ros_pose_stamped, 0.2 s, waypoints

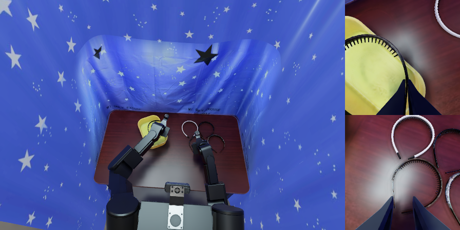R 500 -125 86, 58 20 -79, 38 -92 4, 27. L 571 100 107, 39 -15 -91, -37 -93 0, 3. Camera -105 24 1283, 57 2 -82, 7 -100 3
right_pose: {position: {x: 0.4999, y: -0.1251, z: 0.0861}, orientation: {x: -0.927, y: -0.190, z: -0.320, w: 0.045}}
right_gripper: {position: 0.0274}
left_pose: {position: {x: 0.5713, y: 0.0999, z: 0.1071}, orientation: {x: 0.960, y: -0.184, z: 0.208, w: 0.039}}
left_gripper: {position: 0.0035}

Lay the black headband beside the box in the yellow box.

right_pose: {position: {x: 0.5052, y: -0.1116, z: 0.0738}, orientation: {x: -0.932, y: -0.210, z: -0.291, w: 0.054}}
right_gripper: {position: 0.0280}
left_pose: {position: {x: 0.5819, y: 0.1088, z: 0.1074}, orientation: {x: 0.963, y: -0.155, z: 0.218, w: 0.035}}
left_gripper: {position: 0.0000}
